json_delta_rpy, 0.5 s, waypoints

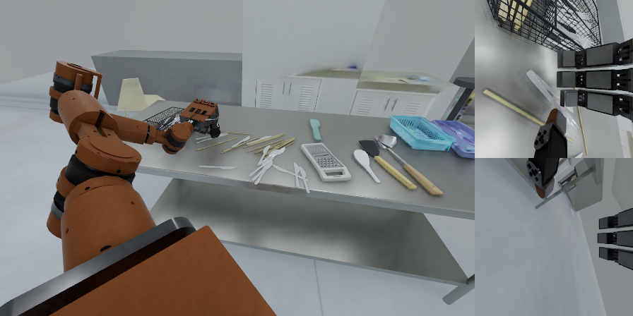R 501 -438 -226, 58 12 -81, -14 99 5, 114, tips -129 -30 147, -227 -163 111, -204 -195 108, -177 -221 95. L 500 828 33, 4 1 -100, 14 99 1, 14, tips -133 69 119, -117 88 114, -88 108 112, -63 132 104. Base. Head 53 35. Camera 57 44 513, 50 65 -57, 80 -60 0

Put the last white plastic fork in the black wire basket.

{"right": {"position": {"x": -0.1, "y": 0.1, "z": 0.0}, "rotation": {"roll": 0.0, "pitch": 0.0, "yaw": 0.1}, "thumb": {"thumb_x": 0.4, "thumb_y": -0.2, "thumb_z": 0.0}, "index": {"index_x": 0.7, "index_y": 0.4, "index_z": 0.7}, "middle": {"middle_x": 0.8, "middle_y": 0.5, "middle_z": 0.8}, "ring": {"ring_x": 0.3, "ring_y": 0.2, "ring_z": 0.3}}, "left": {"position": {"x": 0.5, "y": 0.0, "z": 18.7}, "rotation": {"roll": 0.0, "pitch": -0.1, "yaw": 0.0}, "thumb": {"thumb_x": 0.3, "thumb_y": -0.5, "thumb_z": 0.6}, "index": {"index_x": 0.5, "index_y": -0.3, "index_z": 0.6}, "middle": {"middle_x": -0.1, "middle_y": 0.1, "middle_z": 0.1}, "ring": {"ring_x": -0.4, "ring_y": 0.4, "ring_z": 0.1}}, "head": {"pan": -0.1, "tilt": 0.1}}
